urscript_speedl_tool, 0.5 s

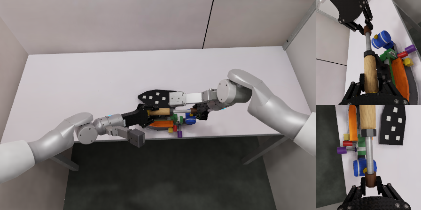R 133 720 357, -25 93 25, -3 -27 96, 21. L -15 722 352, 86 32 40, 0 77 -63, 25. Camera 867, -1 88 47, 100 1 0

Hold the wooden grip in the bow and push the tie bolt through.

speedl(in_tool([0.004, 0.002, 0.002, 0.39, 0.01, 0.10]), a=5) # right
rq_move(255) # right
speedl(in_tool([-0.002, -0.002, 0.000, 0.00, 0.00, 0.00]), a=5) # left
rq_move(255) # left
